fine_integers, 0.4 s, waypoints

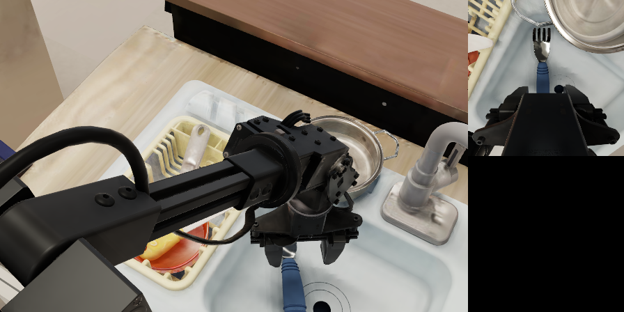R 232 -58 98, 0 -1 -100, 53 -85 1, 44. Camera -21 -126 614, 50 29 -82, 49 -87 0
23215,-5804,9834,30060,8690,-25,4392

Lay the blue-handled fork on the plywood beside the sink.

22599,-5859,7689,30176,8769,-214,4402
